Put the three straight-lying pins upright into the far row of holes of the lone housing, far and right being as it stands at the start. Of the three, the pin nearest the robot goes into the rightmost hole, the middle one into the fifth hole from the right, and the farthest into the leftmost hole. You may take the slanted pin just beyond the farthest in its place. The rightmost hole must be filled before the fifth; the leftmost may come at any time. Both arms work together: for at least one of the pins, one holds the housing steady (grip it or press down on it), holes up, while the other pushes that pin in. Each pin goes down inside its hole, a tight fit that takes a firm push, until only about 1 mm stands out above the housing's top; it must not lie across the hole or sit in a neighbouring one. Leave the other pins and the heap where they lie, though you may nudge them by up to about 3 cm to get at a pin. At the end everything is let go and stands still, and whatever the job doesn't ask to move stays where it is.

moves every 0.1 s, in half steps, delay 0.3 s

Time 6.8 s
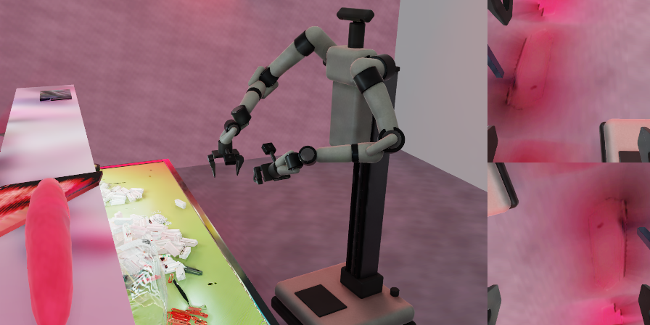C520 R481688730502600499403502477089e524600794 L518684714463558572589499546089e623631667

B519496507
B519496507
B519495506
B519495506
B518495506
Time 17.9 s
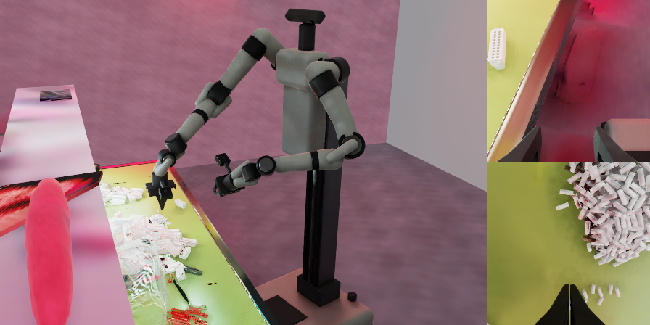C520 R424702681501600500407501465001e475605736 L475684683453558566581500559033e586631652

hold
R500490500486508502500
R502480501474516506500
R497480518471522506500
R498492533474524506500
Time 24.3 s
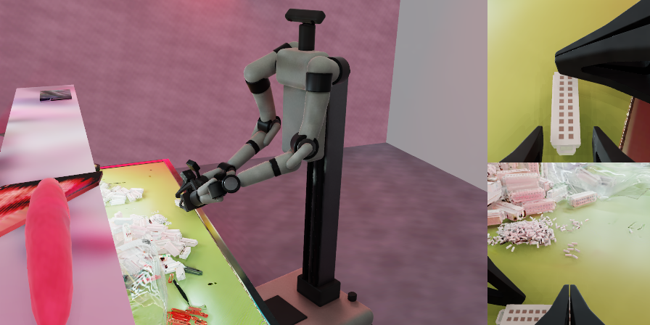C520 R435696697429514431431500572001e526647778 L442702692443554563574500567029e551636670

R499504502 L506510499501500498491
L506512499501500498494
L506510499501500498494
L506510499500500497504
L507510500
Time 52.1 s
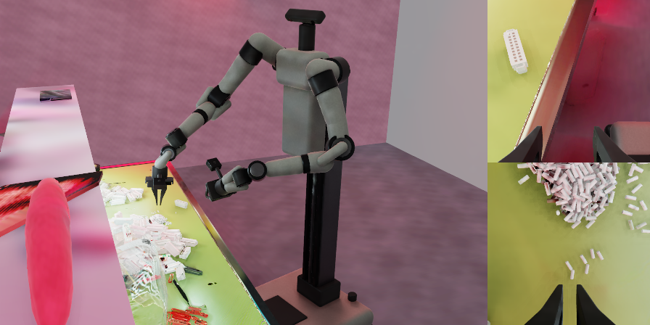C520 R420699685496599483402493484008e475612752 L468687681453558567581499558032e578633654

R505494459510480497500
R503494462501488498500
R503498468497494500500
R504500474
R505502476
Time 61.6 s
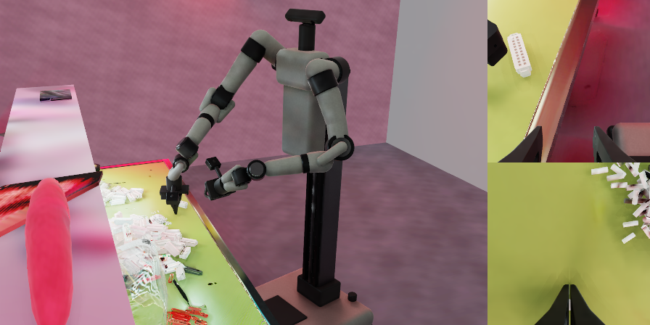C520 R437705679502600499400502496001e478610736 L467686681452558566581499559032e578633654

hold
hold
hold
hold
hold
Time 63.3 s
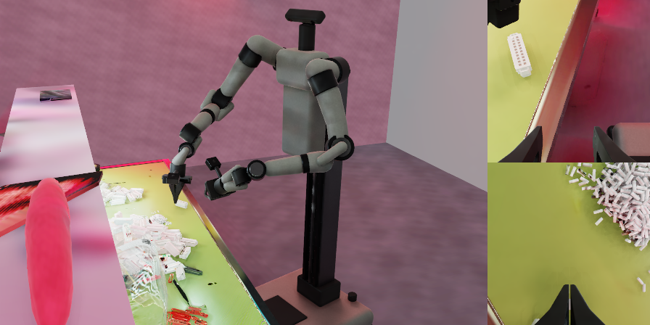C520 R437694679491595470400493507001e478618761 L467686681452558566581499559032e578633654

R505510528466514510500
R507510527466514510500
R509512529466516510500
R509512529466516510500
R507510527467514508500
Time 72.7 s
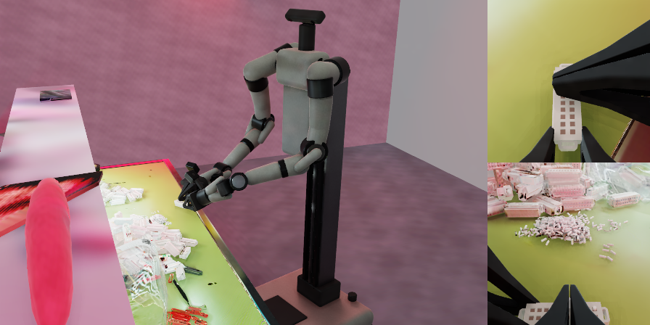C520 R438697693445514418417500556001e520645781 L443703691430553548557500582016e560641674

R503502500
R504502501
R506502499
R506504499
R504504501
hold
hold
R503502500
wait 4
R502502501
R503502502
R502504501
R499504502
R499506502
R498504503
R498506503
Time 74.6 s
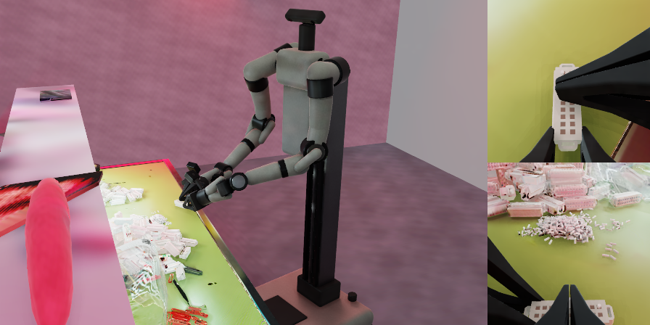C520 R439697693445514418417500556001e521645781 L443703691430553548557500582016e560641674

R496504502
R496504502
R498504503
R498504503
R498504503
R498504503
R498504503
R497504500
R499504502
R499504502
R499504502
R496504502
R499504502
R499504502
R499504502
R499504502
R500504500
R500504500
R500504500
R500504500
R499504502
R499504502
R500504500
R500504500
R499504502
R499504502
R500504500
R500504500
R499504502
R499504502
R499504502
R499504502
R499504502
R499504502
R499504502
R499504502
R499504502
R499504502
R499504502
R499504502
R499504502
R499504502
R499504502
R499504502
R497502500
R497498500
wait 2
R497500500
R496500502
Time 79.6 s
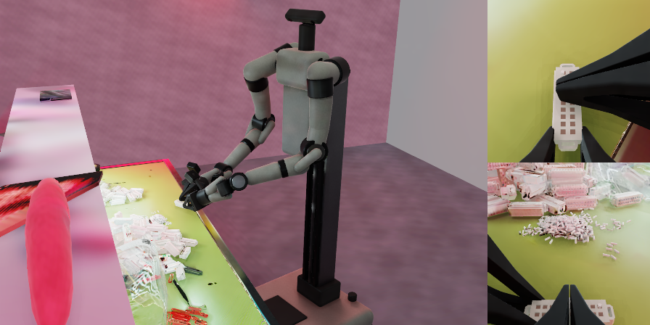C520 R439697693445514417417500555001e520645781 L443703691430553548557500582016e560641674

R496500502
R496500502
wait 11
R497498500
R497498500
R496498502
R496498502
R496498502
R496498502
R496498502
R496498502
R496498502
R496498502
R496498502
R496498502
R496498502
R496498502
hold
hold
hold
hold
hold
hold
R501500498
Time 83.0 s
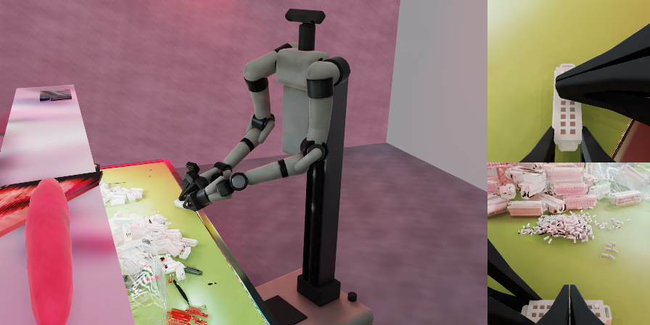C520 R439697693446514417416500555001e520645782 L443703691430553548557500582016e560641674

R503504500
R504506501
R503510502
R504510501
R506514502
R506516502
R506518502
R506518502
R506516502
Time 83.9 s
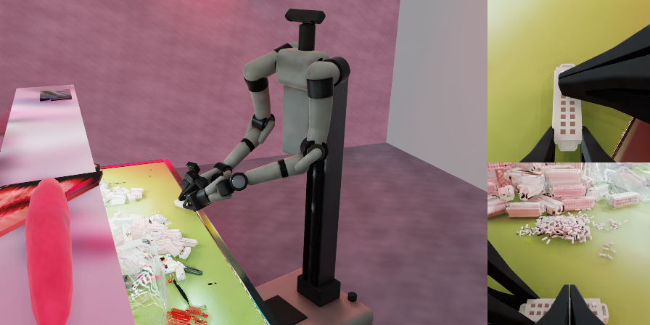C520 R438697694445513417417500555001e520645781 L443703691430553548557500582016e560641674

R506516502
R506516502
R506516502
R506516502
R506516502
R506516502
R506516502
R506516502
R506516502
R506516502
R506516502
R504512501
R503510500
R501506498
R501502498
R500500497
R500496497
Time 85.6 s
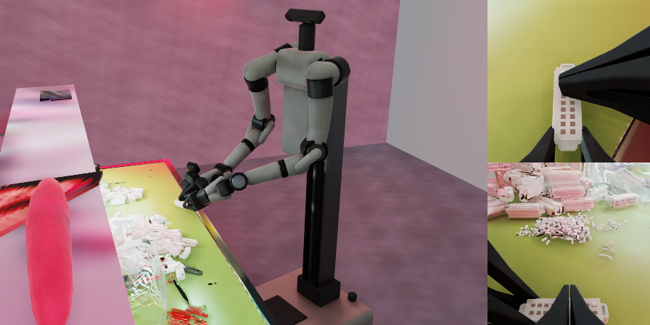C520 R438697694445512417417500556001e520645781 L443703691430553548557500582016e560641674

R498494496
R498490496
R498490496
R498490496
R498490496
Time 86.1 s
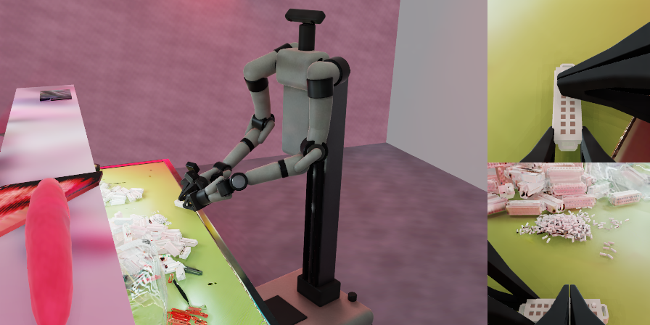C520 R438697693446515417416500555001e520645782 L443703691430553548557500582016e560641674

R498492496
R498494496
R500494497
R500494497
R501494496
R500498497
hold
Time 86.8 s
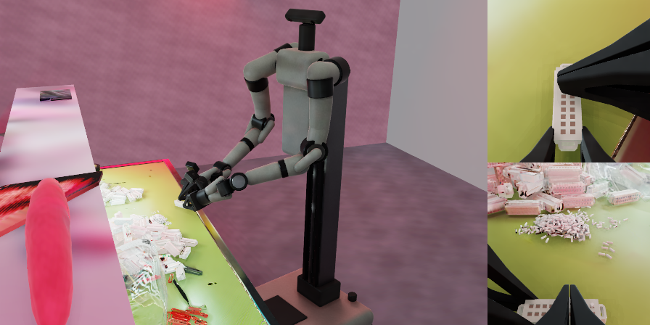C520 R438697694446515418417500555001e520645782 L443703691430553548557500582016e560641674

hold
hold
hold
R501500498
hold
R501502498
R501500498
R501502498
R501502498
R503502500
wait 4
R501502498
hold
R501500498
hold
R504502498
R504504498
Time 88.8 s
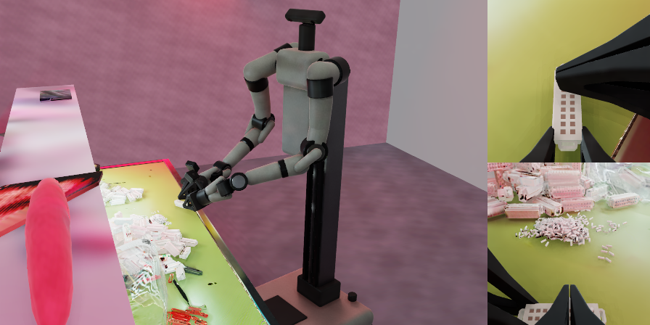C520 R438696693445514418417500555001e520645782 L443703691430553548557500582016e560641674

R504504498
R501504498
R501504498
R501504498
R501504498
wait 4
R503504500
R503504500
R501504498
hold
R502504501
R502504501
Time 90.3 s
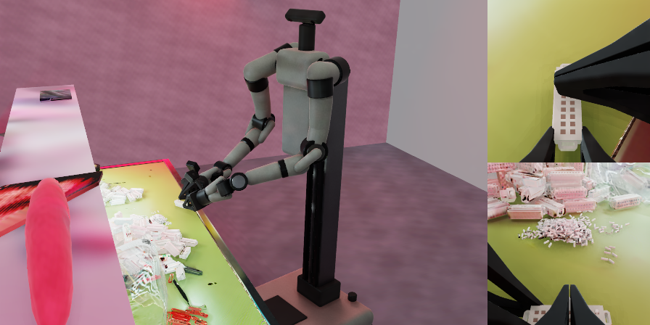C520 R439696693445514418417500555001e520645782 L443703691430553548557500582016e560641674

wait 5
R499502502
hold
hold
R497500500
R496500502
hold
hold
hold
hold
R500502500
R502504501
R500504500
R500506500
hold
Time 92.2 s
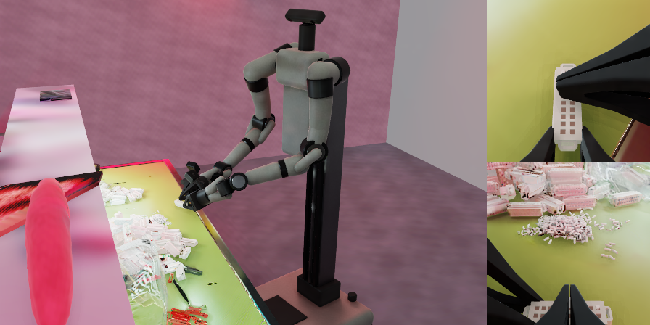C520 R439697693445514418417500555001e521645782 L443703691430553548557500582016e560641674

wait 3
R501504498
R503508500
R503510502
R505510503
R506514502
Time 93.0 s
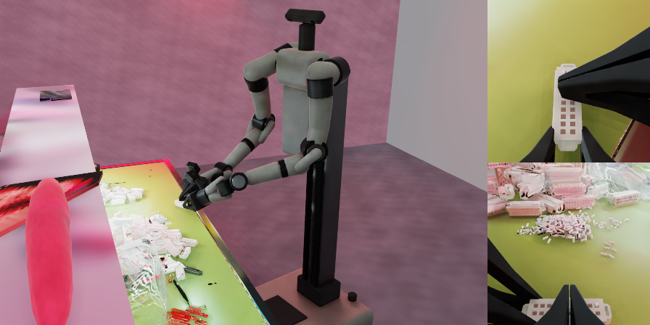C520 R439697693445514418417500556001e521645781 L443703691430553548557500582016e560641674

R508516503
R506514502
R506514502
R506514502
R506514502
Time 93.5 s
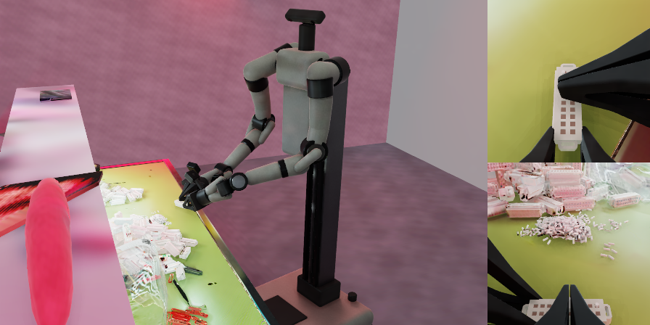C520 R439697693445512418417500556001e520645781 L443703691430553548557500582016e560641674

R505514503
R505512503
R505512503
R505512503
R505512503
R504510505
R504510505
R505510503
R503510502
R503510502
R503508502
R503508502
R503508502
R503508502
R503508502
R503508502
R502508504
R504510505
R506512505
R506512505
R506512505
R506512505
R506512505
R506512505
R506512505
R506512505
R505512506
R504512505
R506512505
R506512505
R505512506
R504512505
R505514506
R507516507
R507516507
R507516507
R507516507
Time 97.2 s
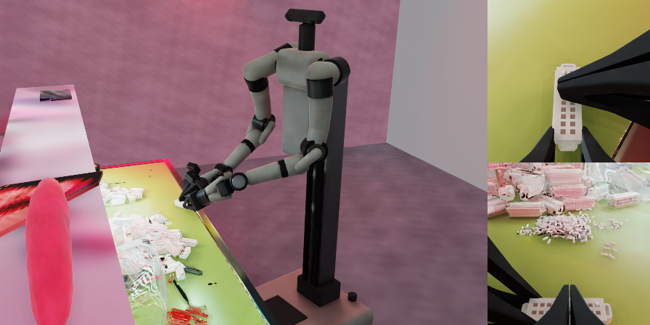C520 R439697693445512418417500556001e521646780 L443703691430553548557500582016e560641674

R507516507
R507516507
R507516507
R507516507
R507516507
R507516507
R507516507
R507516507
R507516507
R507516507
R507516507501500498510
R507516507501500498510
R507516507502500497508
R504516508
R504516508
R504516508
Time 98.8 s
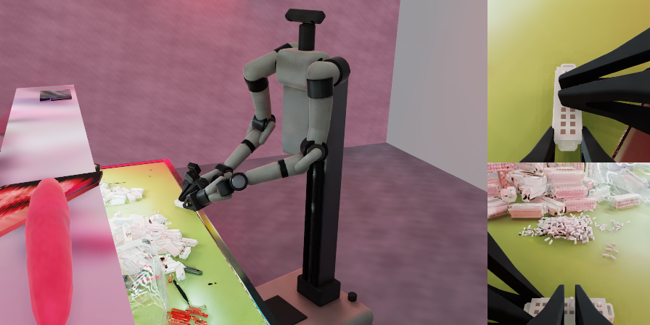C520 R439697693445511417417500555007e521646781 L443703691430553548557500582016e560641674

R499502502511502491500
R491488496519502487500
R492486494524502483500
R492484494526502481500
R492482494526500484500
R490480493525500486500
R489478492522502486500
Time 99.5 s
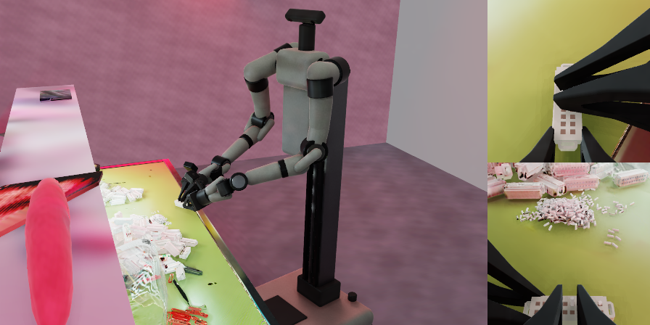C520 R439698693448531421417501555009e519644785 L443703691430553548557500582016e560641674

R489476492520502490500
R489476492510500497500
R488476489
R491478489495500504500
R492478487494500505500
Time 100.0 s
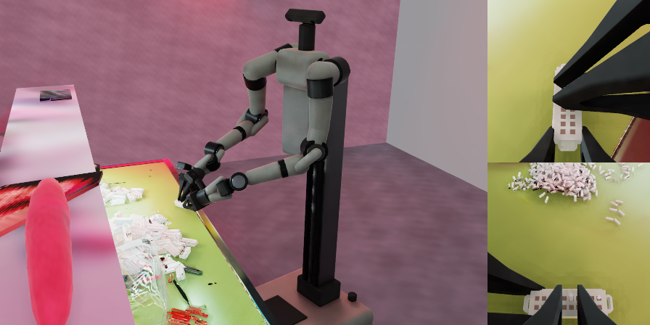C520 R439698693454556431417501556010e513641788 L443703691430553548557500582016e560641674

R492478487494500505500
R491478489494500505500
R493482490
R495486494
R496490495
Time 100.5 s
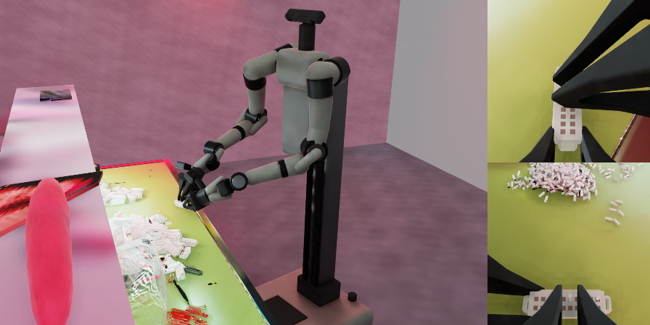C520 R439698693455556431417501556010e512641788 L443703691430553548557500582016e560641674

hold
hold
hold
R498504499500500500495
R500506497500500500495
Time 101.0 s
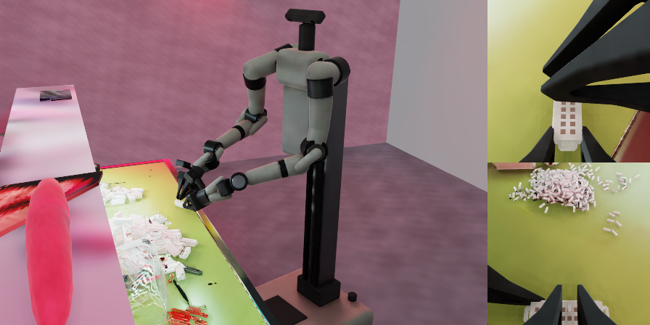C520 R438696692454555430417501556010e512641788 L443703691430553548557500582016e560641674

R498508496500500500495
R498514499
R500514500
R500512500
R503510502503500500504
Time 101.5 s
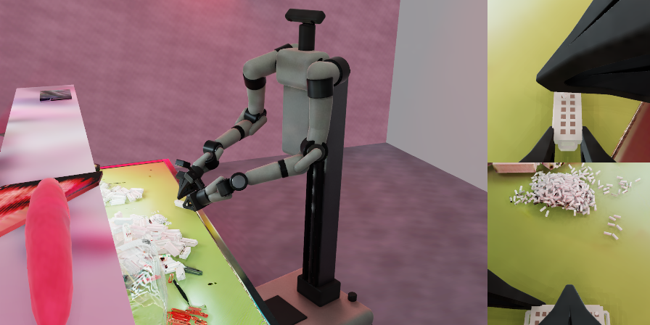C520 R437696691454554430417501556000e512640787 L443703691430553548557500582016e560641674

R505512503
R506514505500500500500
R505518506
R509524509495500504500
R510526510492500504500
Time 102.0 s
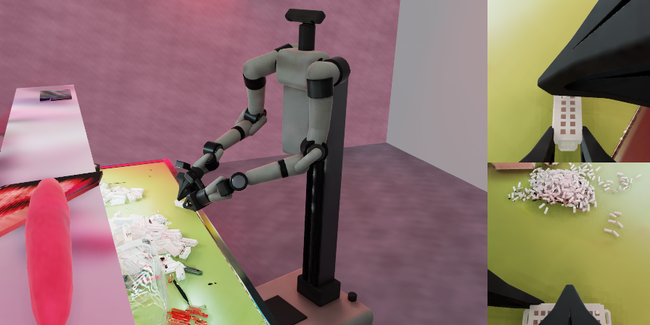C520 R437697691453554430417501556000e512641787 L443703691430553548557500582016e560641674

R515530510492500504500
R517534510493498503500
R519540514494498501500
R520548517497500498500
R523556519
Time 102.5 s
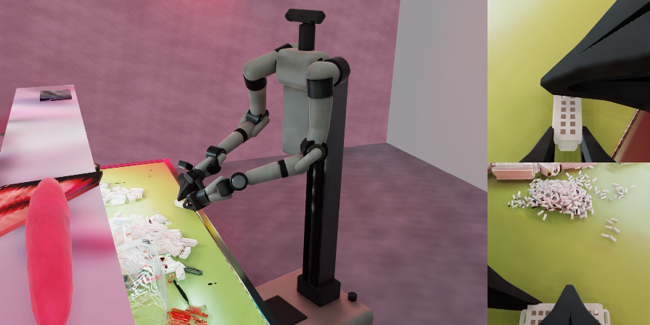C520 R437697692449545426417499556000e515642787 L443703691430553548557500582016e560641674

R526566521505500494500
R525566523507498493500
R525564523510498490500
R525564523511498488500
R525562523512500487500
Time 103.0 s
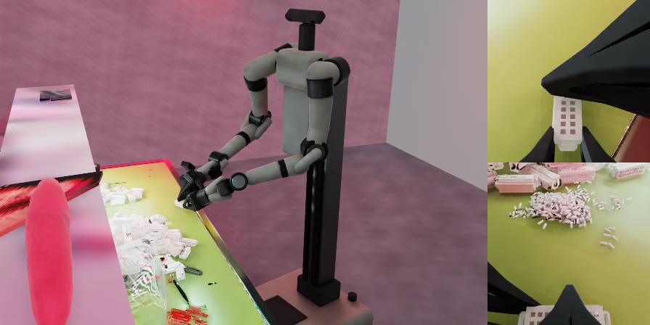C520 R437697692446535423418499557000e517643786 L443703691430553548557500582016e560641674

R525562523512500487500
R525562523512500487500
R525562523512500487500
R519544518512500487500
R512526511512500487500
R513526512510500490500
R515528510507498493500
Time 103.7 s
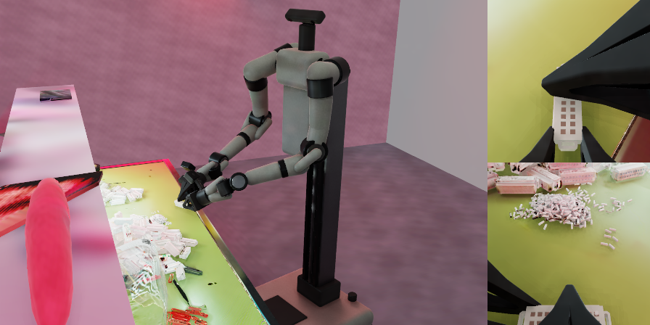C520 R437698692447535423418499557000e517643785 L443703691430553548557500582016e560641674

R515528510506498495500
R515528510506498495500
R515528510505500494500
R515528510505500494500
R513526509503500495500
R513526509503500495500
R513526509506500495500
R513526509503500495500
R513526509503500495500
R513526509503500495500
R512526511503500495500
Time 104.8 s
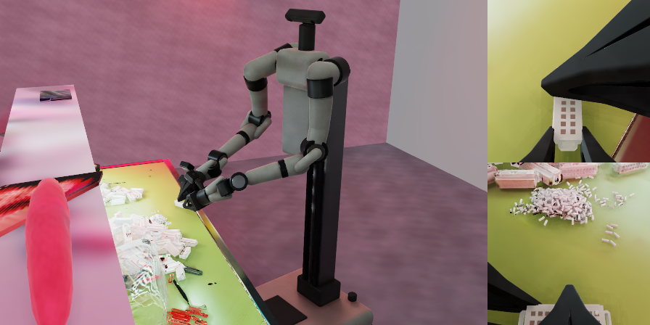C520 R437698692448539424417499556000e517643786 L443703691430553548557500582016e560641674

R512526511503500495500
R512526511505500496500
R512526511505500496500
R518542516503500495500
R523556519503500495500
R528566523507500493500
R528566523510500490500
R525566523511500488500
R526564521511498488500
R526564521511498488500
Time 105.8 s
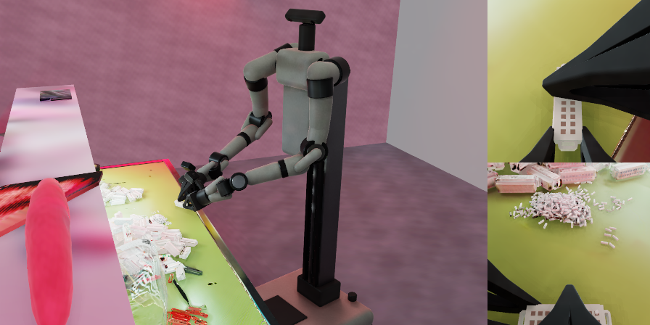C520 R437698692446534423418499557000e517643785 L443703691430553548557500582016e560641674

R527564524514498488500
R527564524514500488500
R526564521514500488500
R525564523514500488500
R527564524512500487500
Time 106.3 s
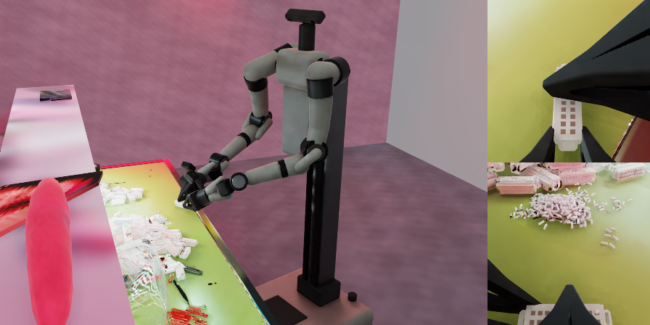C520 R437698692446534423418499557000e518643785 L443703691430553548557500582016e560641674

R527564524512500487500
R525564523512500487500
R525564523512500487500
R526564521512500487500
R525564523512500487500
R527562524512498487500
R518542516512498487500
R510520510514498488500
R512522511511500491500
R512522511506500495500
R513524509
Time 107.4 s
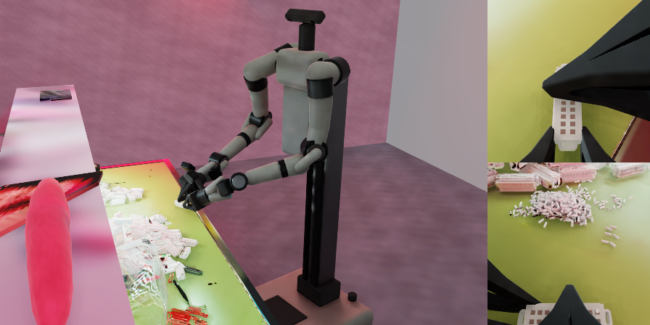C520 R437698692447537423417499556000e517643785 L443703691430553548557500582016e560641674

R513524509
R513524509
R511522508
R511522508
R513524509
R511522508
R511522508
R511522508
R513524509
R513522509
R518542516
R525558520503500495500
R528568523505502494500
R528568523509500491500
R527568524511500488500
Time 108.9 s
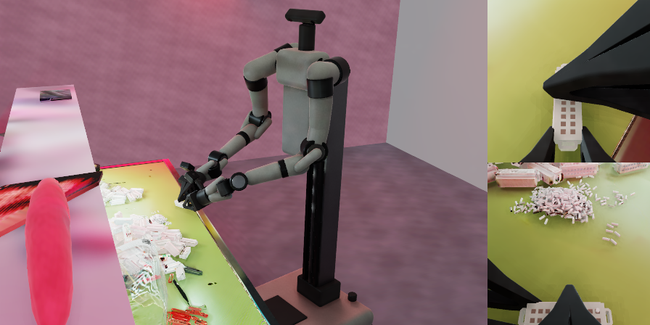C520 R438698692447537423417499556000e517643786 L443703691430553548557500582016e560641674

R527568524512500487500
R527566524514500488500
R527566524514500488500
R527566524514500488500
R527566524512500487500
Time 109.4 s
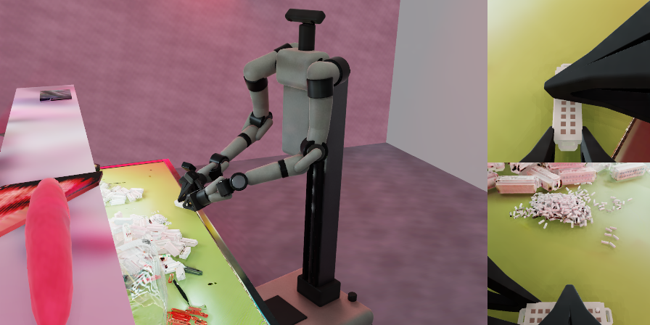C520 R438698692446533423418499557000e518644785 L443703691430553548557500582016e560641674

R528566523513500485500
R528566523513498485500 B500500495
R529568521512498487500 B500500493
R529568521512498487500 B501501491
R500500500500500500500 L501504496 B500500500
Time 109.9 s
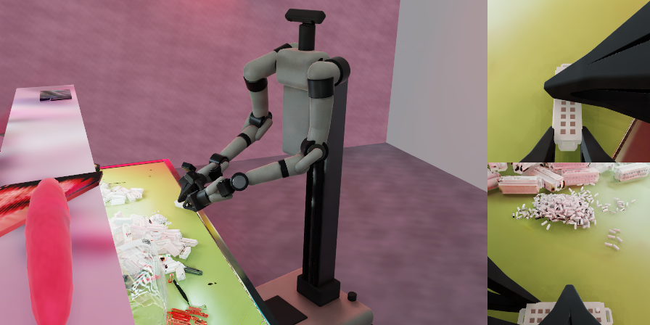C520 R438698691447533422417498556000e518644784 L444703690430553547556500583015e560641674

R500500500 L501504496
R502506504
R502506504 L499502502 B500500506
R499506504 L499504502
R499506502
